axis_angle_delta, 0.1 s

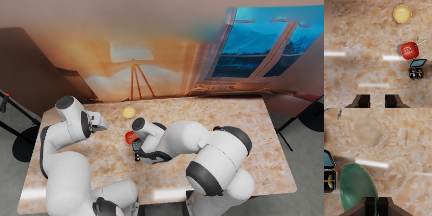R 302 16 158, 1 -26 -97, 14 -96 26, 5. L 322 341 325, 1 -2 -100, 2 -100 2, 16. Camera -99 -12 1235, 51 -1 -86, -5 -100 -2

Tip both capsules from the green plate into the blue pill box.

right position: 0.7 -2.8 -0.7; rotation: 0.93 0.17 0.32 6.3; gripper: 0.0
left position: 0.0 0.0 0.0; rotation: -0.46 0.29 0.84 0.1; gripper: 1.8
